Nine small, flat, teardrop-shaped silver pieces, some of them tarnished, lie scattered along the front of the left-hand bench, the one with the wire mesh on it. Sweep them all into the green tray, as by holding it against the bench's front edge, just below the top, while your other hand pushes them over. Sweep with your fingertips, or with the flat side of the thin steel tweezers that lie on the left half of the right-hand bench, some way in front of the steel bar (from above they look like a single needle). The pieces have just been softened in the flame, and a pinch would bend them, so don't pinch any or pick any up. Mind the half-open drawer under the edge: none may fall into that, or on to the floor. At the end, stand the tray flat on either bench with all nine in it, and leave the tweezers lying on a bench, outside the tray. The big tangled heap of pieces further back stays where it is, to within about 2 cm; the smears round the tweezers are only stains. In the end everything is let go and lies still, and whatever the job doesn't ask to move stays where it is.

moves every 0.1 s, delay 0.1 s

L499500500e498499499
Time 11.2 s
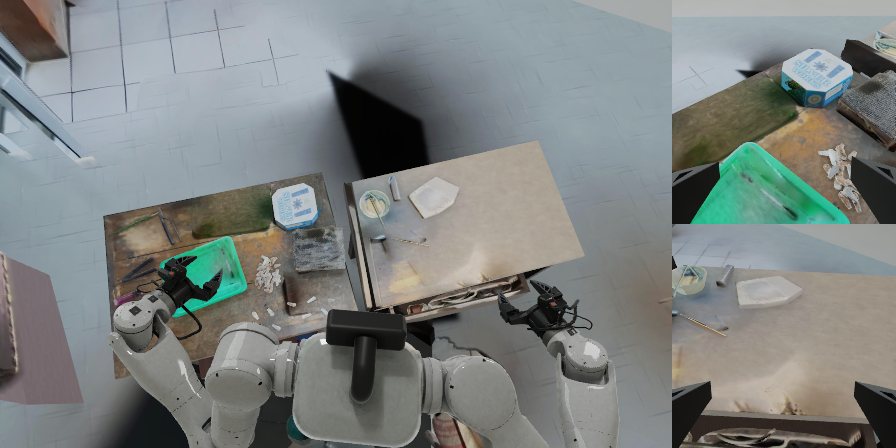C568 R624784318478557579596496529089e610717200 L419784334539558572589497454090e442766229

L497501499499500498500e493496497
L493504498497499496500e485491494
L489506497495499494500e477485492
L486508495493499493500e470480491
L481510494491498492500e466474491
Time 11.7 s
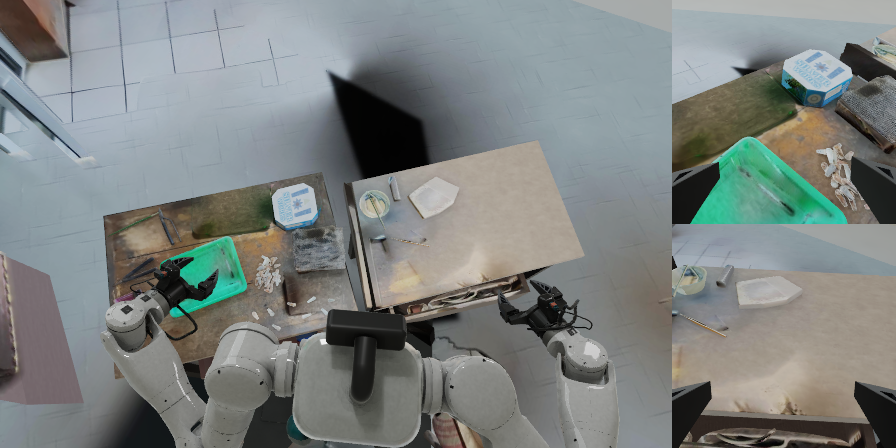C568 R624784318478557579596496529089e610717200 L416785334542557570589489456090e435762227

L478511493489496491500e462469492
L475513492487495490500e460464495
L473515491485494490500e459461499
L470516491483493491500e459458505
L469517491481492492500e460456511
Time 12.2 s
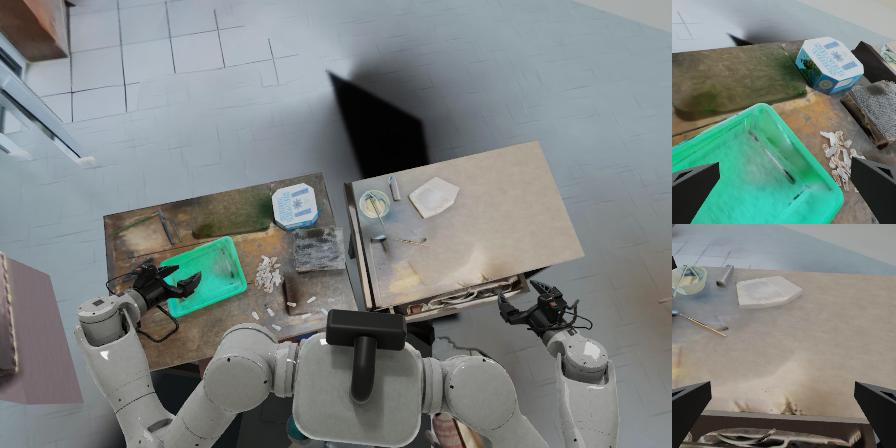C568 R624784318478557579596496529089e610717200 L404790331547563562588464470090e417745225

L468518492480491492500e462456517
L469519492480491493500e465457522
L470520492480491495500e470460527
L472519493480491496500e474465530
L474518494481491497500e479469532
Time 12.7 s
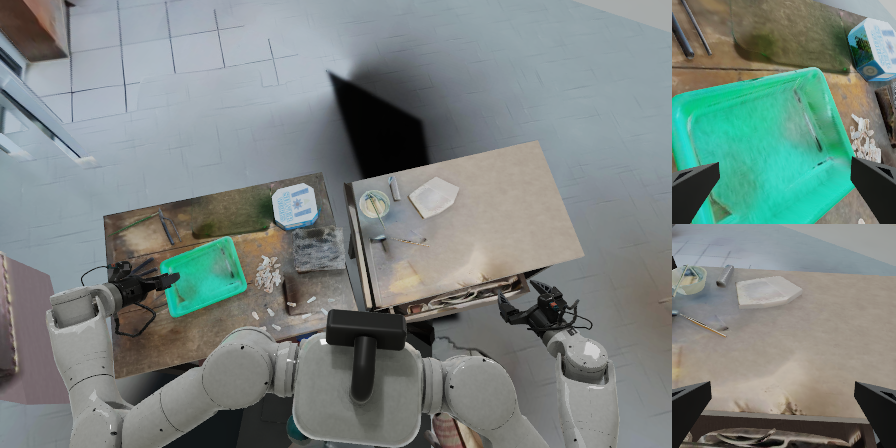C568 R624784318478557579596496529089e610717200 L388798329546575548585447501090e400725235

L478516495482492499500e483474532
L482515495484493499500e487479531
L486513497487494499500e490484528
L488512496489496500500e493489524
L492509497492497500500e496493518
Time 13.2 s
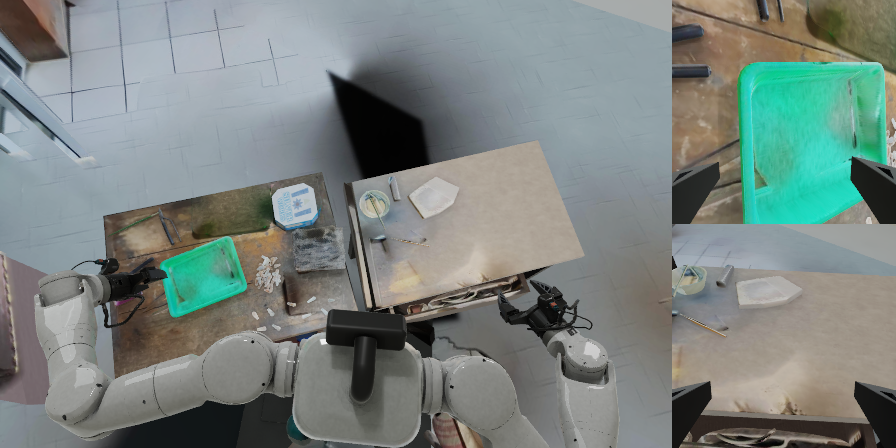C568 R624784318478557579596496529089e610717200 L378805328543584533581448528090e392714249

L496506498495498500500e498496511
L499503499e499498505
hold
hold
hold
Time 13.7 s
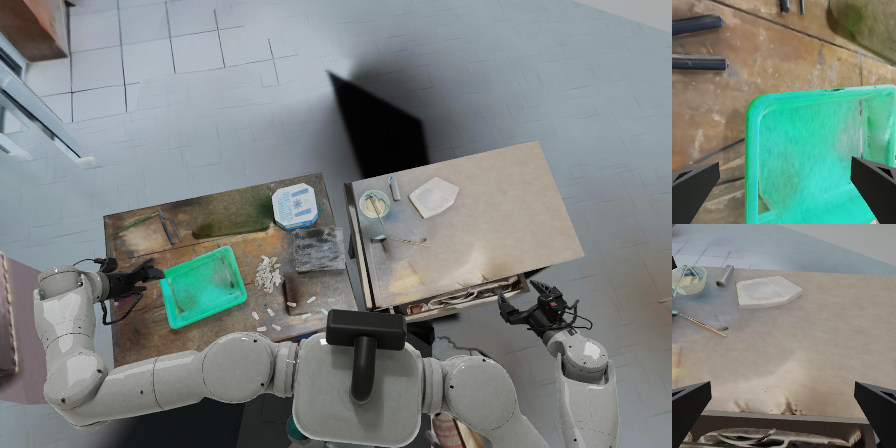C568 R624784318478557579596496529089e610717200 L376807327542586529580449532090e391712254

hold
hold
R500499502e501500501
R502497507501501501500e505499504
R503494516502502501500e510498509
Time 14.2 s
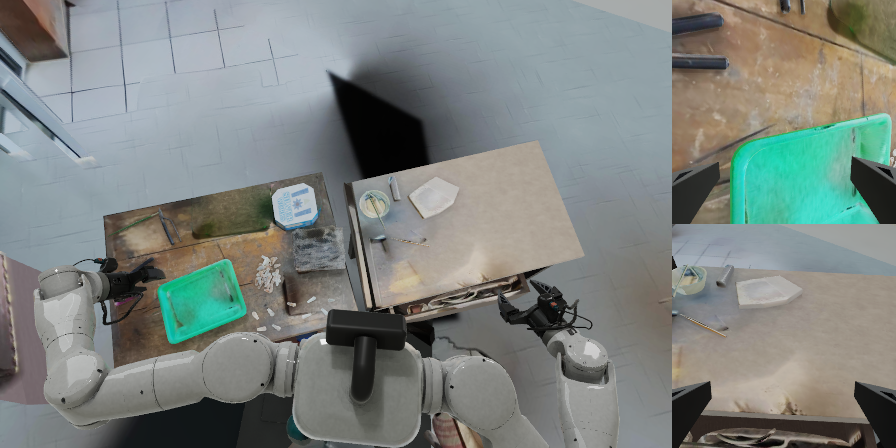C568 R624784319478556580596497529089e611716201 L376807327542586529580450533090e391712254

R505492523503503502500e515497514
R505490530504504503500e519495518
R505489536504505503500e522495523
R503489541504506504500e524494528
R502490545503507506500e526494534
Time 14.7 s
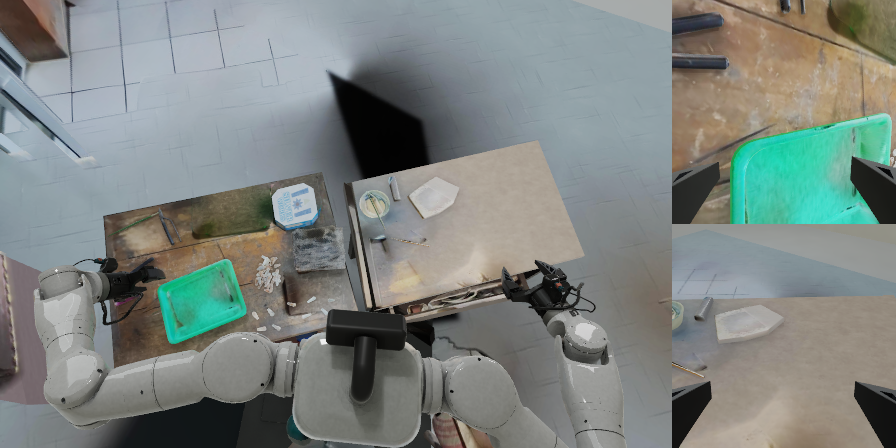C568 R627778334483550585598500520089e619715209 L376807327542586529580450533090e391712254

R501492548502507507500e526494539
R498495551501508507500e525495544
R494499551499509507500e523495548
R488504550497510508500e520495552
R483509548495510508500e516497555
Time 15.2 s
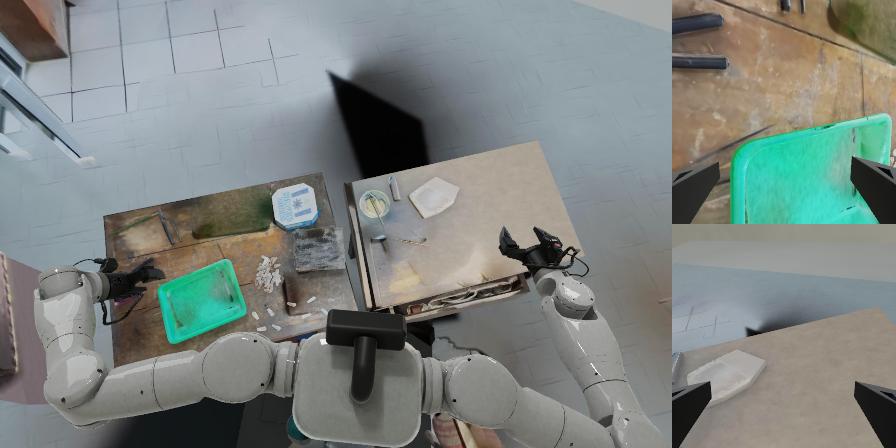C568 R628776359492546588599514502089e631712230 L376807327542586529580450533090e391712254

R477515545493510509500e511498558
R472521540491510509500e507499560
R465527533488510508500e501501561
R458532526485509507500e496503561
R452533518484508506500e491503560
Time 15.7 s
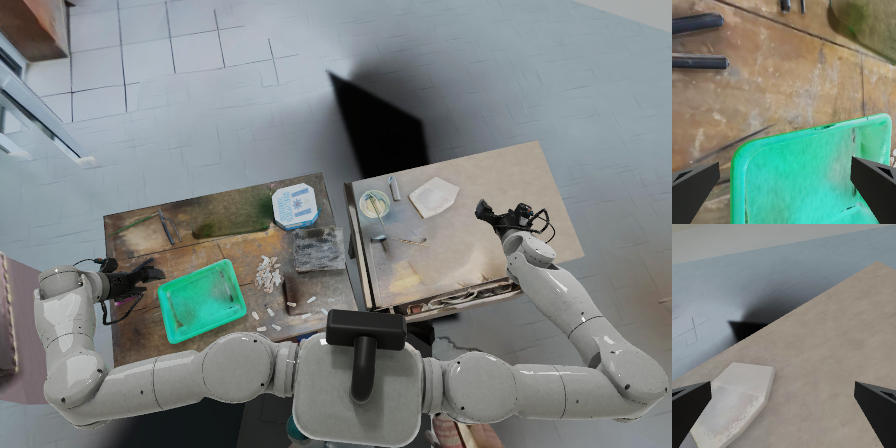C568 R616787379502561579593527476089e636712259 L376807327542586529580450533090e391712254

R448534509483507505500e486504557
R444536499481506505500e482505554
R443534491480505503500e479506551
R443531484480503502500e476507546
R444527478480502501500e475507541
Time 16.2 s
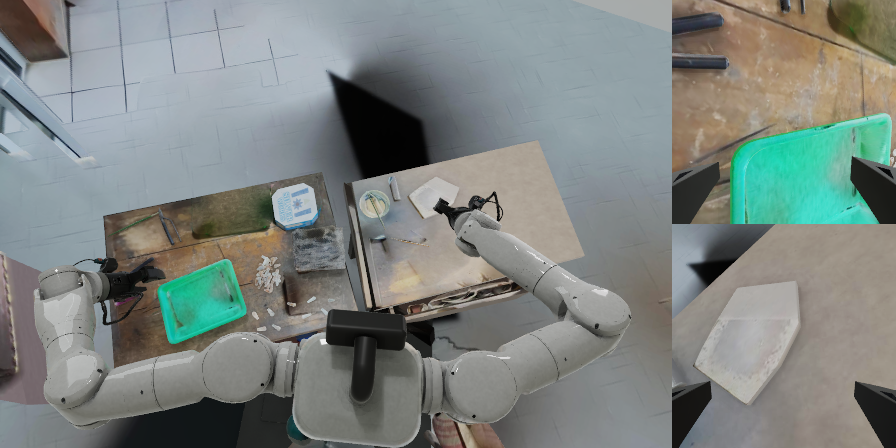C568 R590805379506585553586523454089e628714287 L376807327542586529580450533090e391712254

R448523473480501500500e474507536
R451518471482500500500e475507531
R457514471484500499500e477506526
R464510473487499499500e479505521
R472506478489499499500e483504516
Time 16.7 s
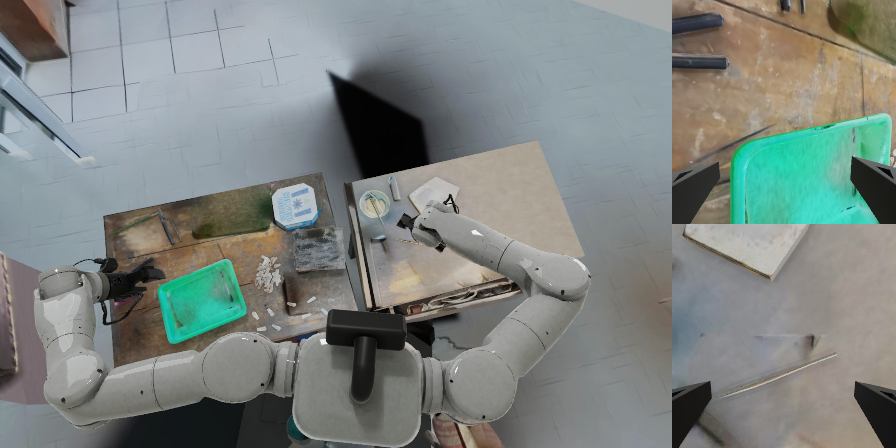C568 R566815364507597522585506447089e617717304 L376807327542586529580450533090e391712254

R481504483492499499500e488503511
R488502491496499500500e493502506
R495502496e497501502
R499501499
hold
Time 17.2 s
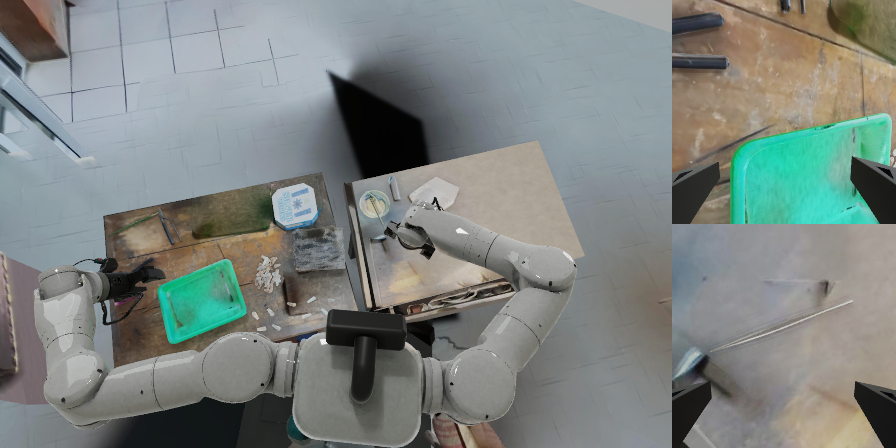C568 R559816358507599512585500448089e612718308 L376807327542586529580450533090e391712254

hold
hold
R502503501500508498460 L501503495498501501460
R505506504501516497460 L502506489497501502460
R504507505501518497460 L503506487497501502464
R505507505501518497472 L503506487498500502483e504510486
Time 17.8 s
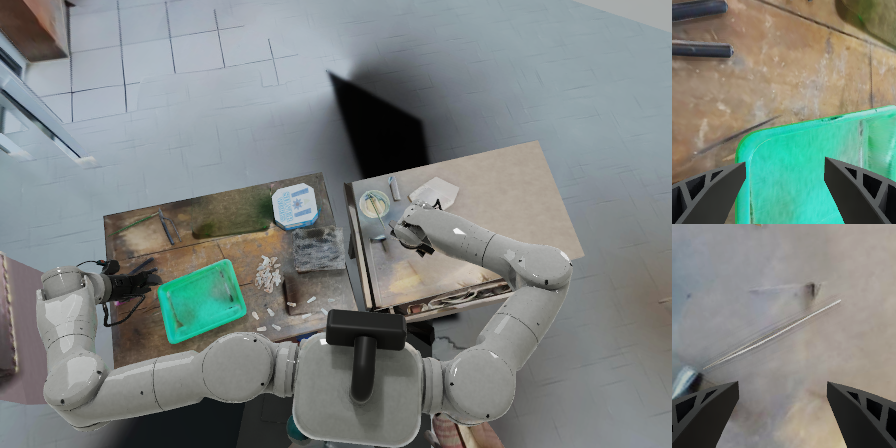C568 R561817359512599512576498435049e610720309 L377809324541587526581452533053e392712253

R504507505502518497485e494516501 L503506488498501502494e504512486
R504507505502519497495e494518500 L504505491499500501500
R503507504501519498500 L504505491499500501500
R504506506501518497500 L503506488498501501500
R504507505501518497500 L503507487497501502500
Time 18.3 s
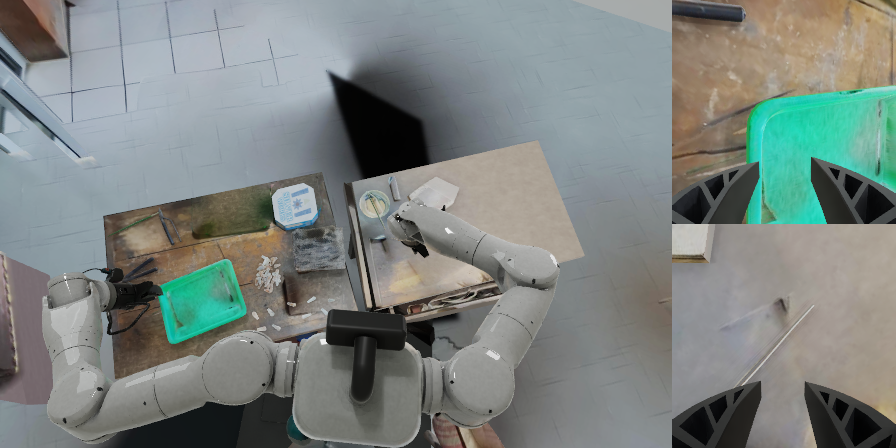C568 R564821362522597509549497413028e606726310 L378812318538590522583456534042e393715247

R504507505502518497500 L503508487497501502500
R504507505502518497500 L504507488498501501500
R504507504501517497500 L503507487497501501500
R502504503500510498500 L502504491
R502504503501510499500e494511500 L502505494499500501500
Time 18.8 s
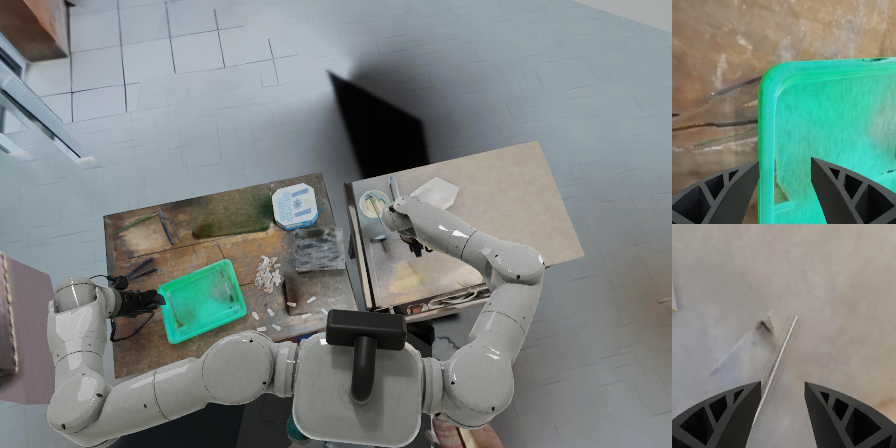C568 R566824364529596503519497402028e601729313 L380815312536592516585460535042e394715245

R503504503501513498500e493512499 L503508494499500502500
R502505502500512499500 L504507495
R500504504501510499500 L504506498
R502504502501510498500 L503507499
R501504501501510498500 L503507500
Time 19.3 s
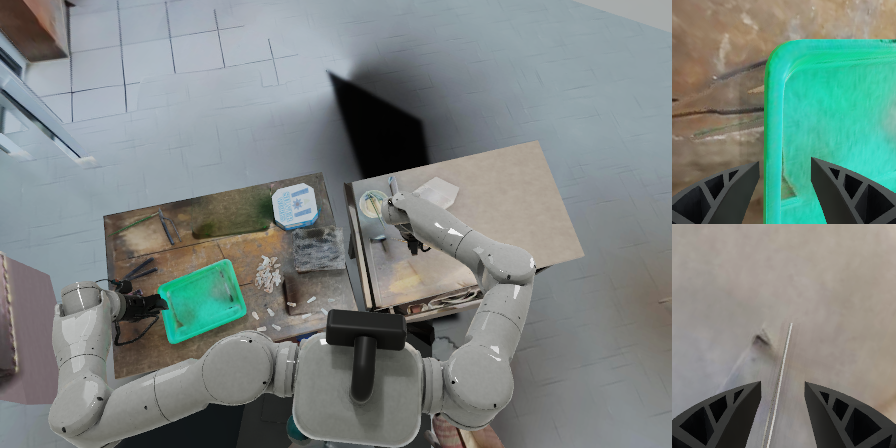C568 R568826366532595499499499400028e598733313 L381819310534593515586462535042e394716243

R501504501501509499500 L503505501
R500504501500505499500 L502505502
R501504501500503500500 L502505502
R500504501 L502504502
R501505500500502499500 L502503502
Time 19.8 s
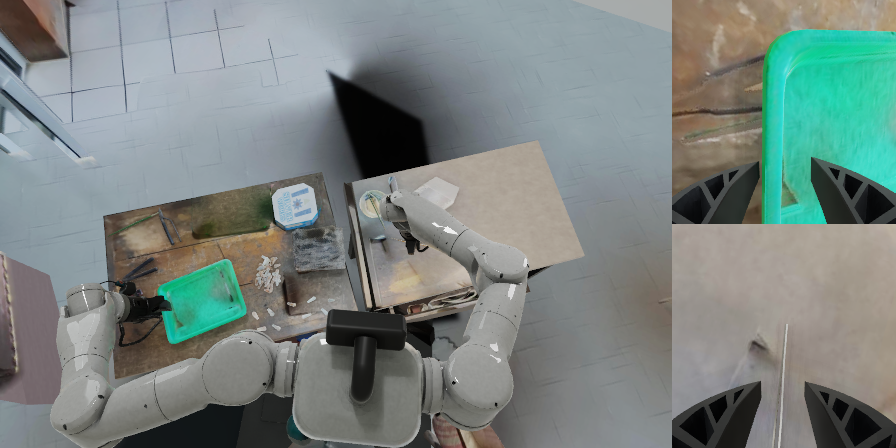C568 R568828367533594496488500401028e595735314 L382822310535593515586462536042e394717244

R501504501 L501503502
R500504501500502500500 L501503502
R501503500 L501503502
R500503500 L501503502
R499503500 L501503502
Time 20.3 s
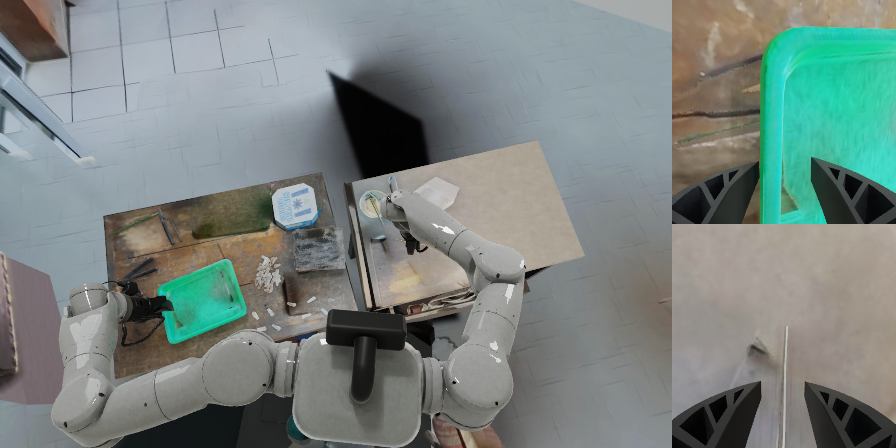C568 R569830367534594495485500401028e594736314 L383824310535593515586462536042e394718245

R499504500 L501503502e498497505
R499504500 L501503502e498497505
R499504500 L501503499
R499504500 L501503500
R499504500 L502503501
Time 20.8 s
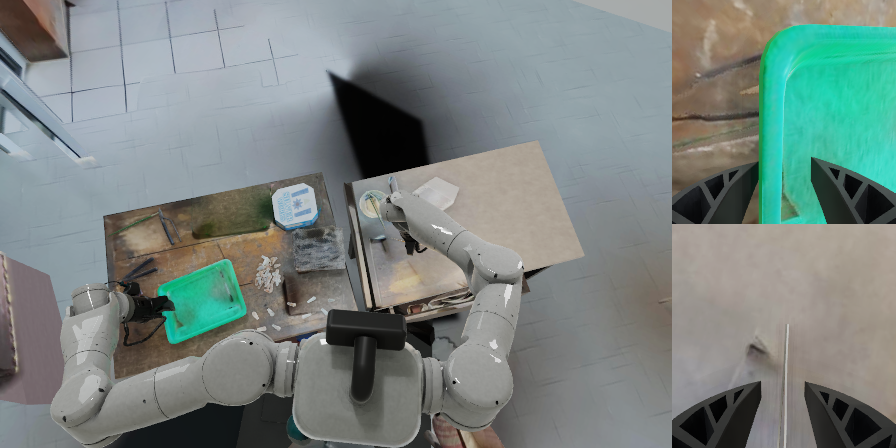C568 R569831367534594495485500401028e594737314 L383825310535593515586462536042e393717246

R500504500 L501503502
R499502499 L501502502
hold
Re500505498
Re500505498
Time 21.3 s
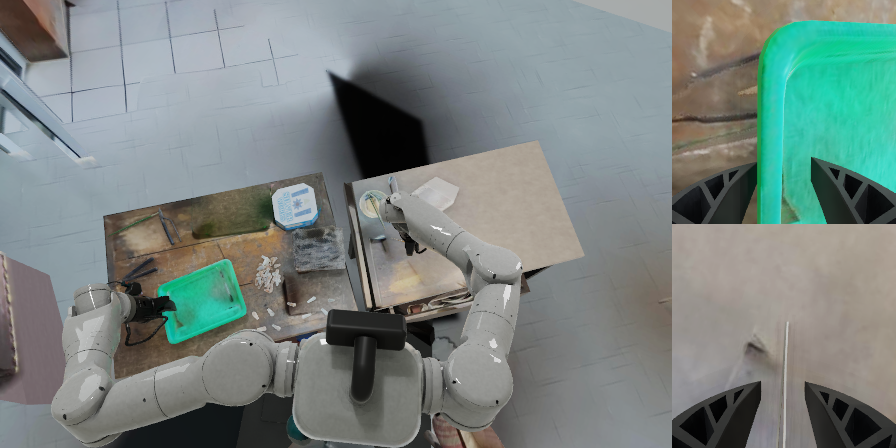C568 R569832367534594495485500401028e593738314 L384826311535593515586462536042e393718247

hold
hold
hold
R501500500500500500473 L500500500499500500460
R501500500500500500473 L500500500499500500460
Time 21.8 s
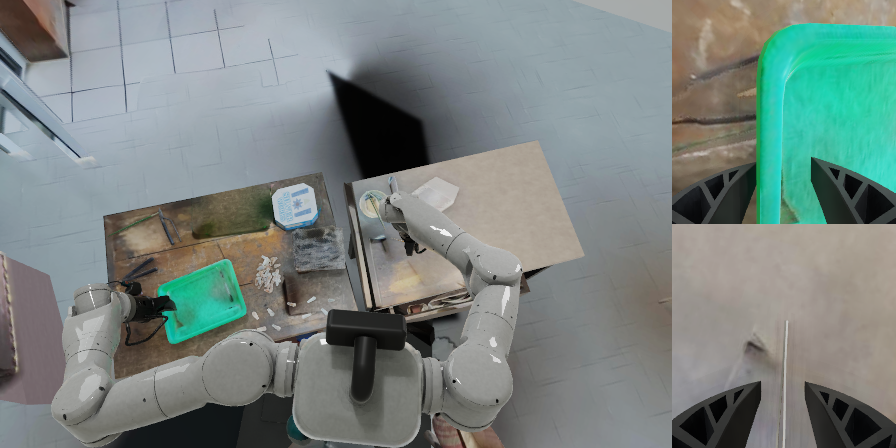C568 R569832367534594495485500401021e593739313 L384826311535593515586462535034e393718247

R500500500500500500487 L500499500500500500474
L500500499500500500494
hold
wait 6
R498495500 L501494498
R496489499 L502489497
